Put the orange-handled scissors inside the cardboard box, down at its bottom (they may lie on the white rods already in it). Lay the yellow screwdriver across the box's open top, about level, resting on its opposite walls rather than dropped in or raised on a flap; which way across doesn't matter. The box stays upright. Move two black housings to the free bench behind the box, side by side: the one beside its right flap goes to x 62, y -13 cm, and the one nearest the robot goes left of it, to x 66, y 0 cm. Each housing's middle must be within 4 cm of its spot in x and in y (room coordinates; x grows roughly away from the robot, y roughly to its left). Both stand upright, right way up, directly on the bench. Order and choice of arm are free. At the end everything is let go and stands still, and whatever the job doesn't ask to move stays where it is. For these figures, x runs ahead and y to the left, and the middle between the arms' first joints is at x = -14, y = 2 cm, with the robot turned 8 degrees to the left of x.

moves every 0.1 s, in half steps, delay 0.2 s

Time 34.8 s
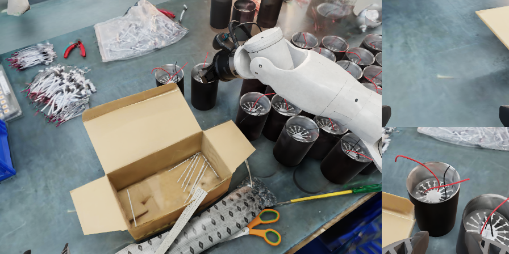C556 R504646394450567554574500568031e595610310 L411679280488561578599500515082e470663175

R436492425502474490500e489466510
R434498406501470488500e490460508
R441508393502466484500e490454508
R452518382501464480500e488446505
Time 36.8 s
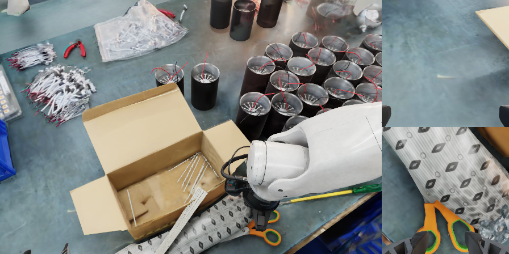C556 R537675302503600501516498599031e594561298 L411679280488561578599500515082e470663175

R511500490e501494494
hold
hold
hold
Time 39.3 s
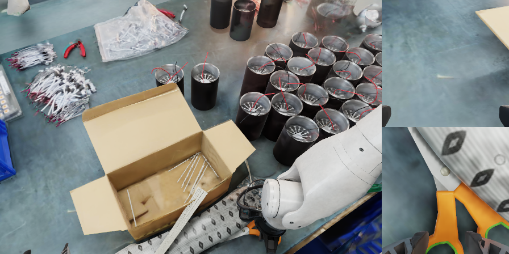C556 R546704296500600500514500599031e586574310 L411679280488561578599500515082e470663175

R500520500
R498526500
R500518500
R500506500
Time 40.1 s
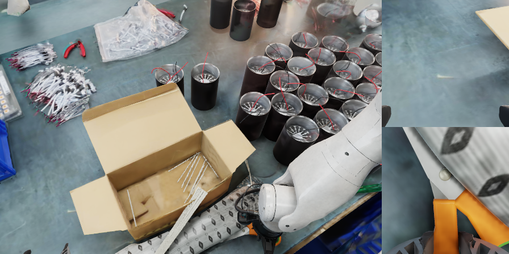C556 R546711297500600500513500599020e583579312 L411679280488561578599500515082e470663175

R500500500500500500481
R504496491500486500490
R510494482500472500490
R514494475498468500490
R516496475498468500490
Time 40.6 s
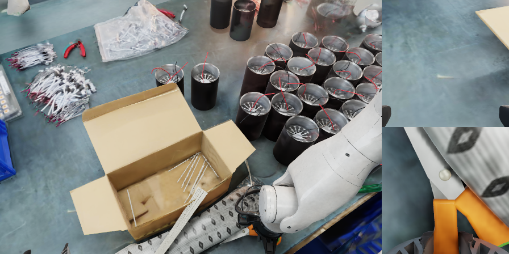C556 R546710296499600501506499600020e582578312 L411679280488561578599500515082e470663175

R507454487500480500490
R500412498
R485394521
R480396532501504504490
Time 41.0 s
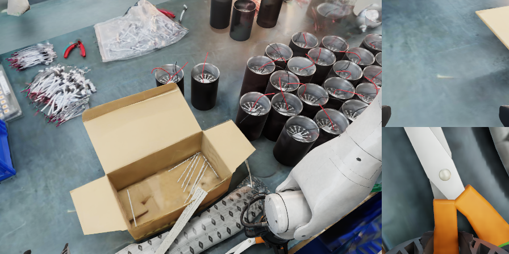C556 R548704292500600499488501599020e581571310 L411679280488561578599500515082e470663175

R475400545503504507490
R474404549503504507490
R471404553504504507490
R472404559505504505490
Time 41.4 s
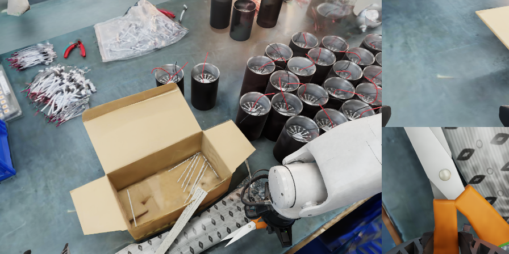C556 R545684298498600498490502599020e588554296 L411679280488561578599500515082e470663175

R481442539503502503490
R491480520
hold
hold
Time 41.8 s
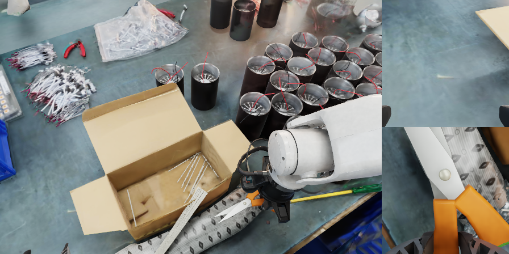C556 R541670306495600499491500600020e590546286 L411679280488561578599500515082e470663175

hold
R501498506502502500490e498498500
R502496527503508495490e483494504
R500492553505514489490e458490513
R493490574506518485490e436488520
R478488585508522485490e416490525
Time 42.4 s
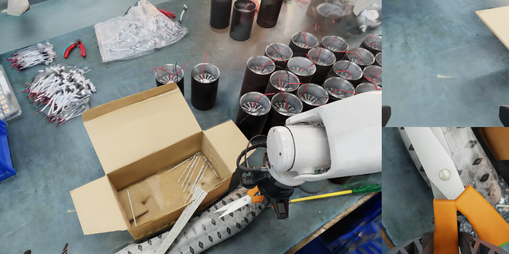C556 R541670309498600501496499600020e587546287 L411679280488561578599500515082e470663175

R456488590509522488490e401496528
R431490584507520489490e390506529
R403494570506518493490e384518528
R377502551503516497490e383526524
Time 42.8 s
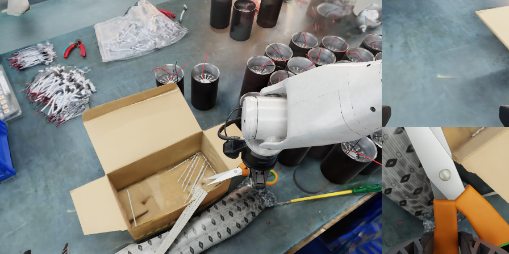C556 R535667326508600505511494599020e570544291 L411679280488561578599500515082e470663175

R360508528500512502490e387536518
R351514504496508507490e397540510
R358518483494504509490e408540505
R375520470492502508490e426538501
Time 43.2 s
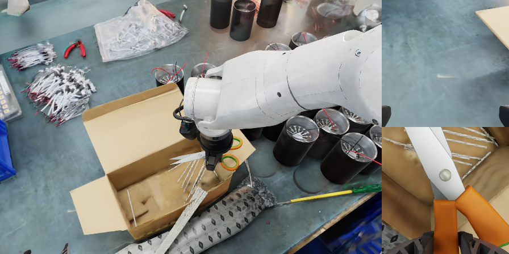C556 R510667334510599504523494597020e548549295 L411679280488561578599500515082e470663175

R402516471492502506490e445532499
R441510480e467520498
R478504491e488508499
R497502497
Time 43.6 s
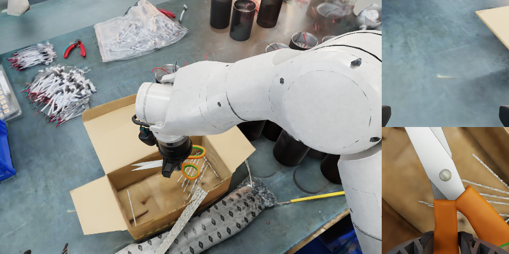C556 R487670329505600499525499597020e534556295 L411679280488561578599500515082e470663175

hold
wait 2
R500516502e500510510
R497552505500496500490e497538528
R496594507498494500490e497570549
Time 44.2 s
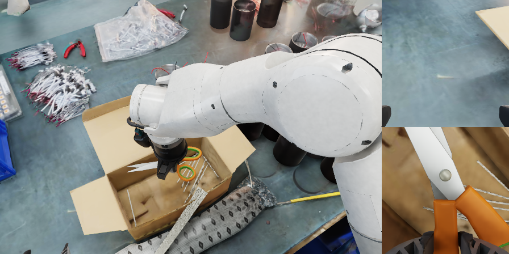C556 R485671329504600499525499597020e532558296 L411679280488561578599500515082e470663175

R498624500498494501490e499596557
R503634497498494501490e502604554
R507620489e502596542
R504580491e502566525
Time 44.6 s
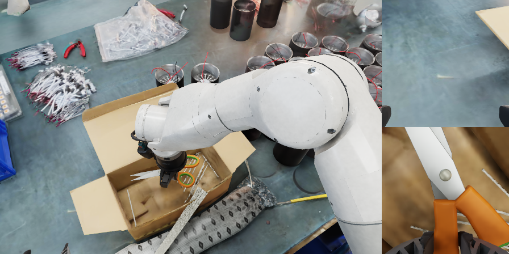C556 R485690331504600500521499598020e532570304 L411679280488561578599500515082e470663175

R501534494e502528509
R498506500
hold
hold
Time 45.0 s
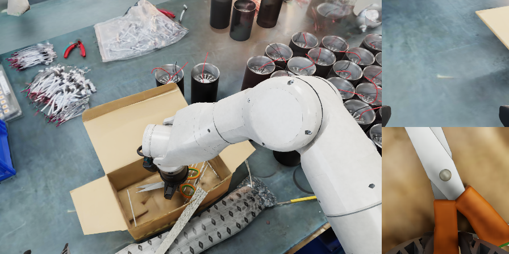C556 R486703329504600499520500598020e532582309 L411679280488561578599500515082e470663175

hold
R500512502
R500524502
R502526500
R502514500
R501504502e489496493
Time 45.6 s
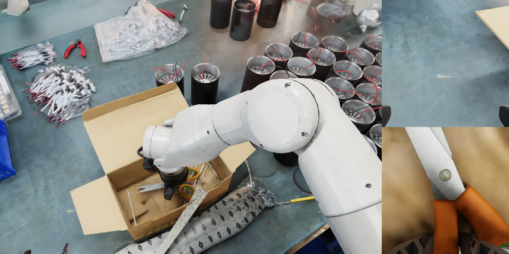C556 R486706329504600499520500598020e532584309 L411679280488561578599500515082e470663175

R501500502502500500514e489494493
R501498504502500499508
R501500502500500498506
hold
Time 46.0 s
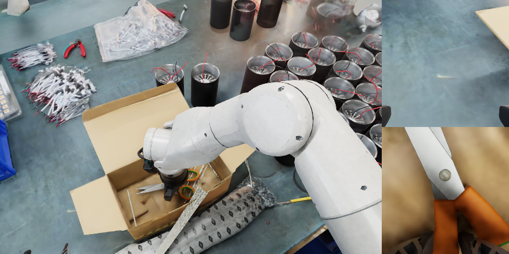C556 R486707329504600499520500598025e530584309 L411679280488561578599500515082e470663175

hold
R504502499
hold
R502462499
R502424499
R497400503
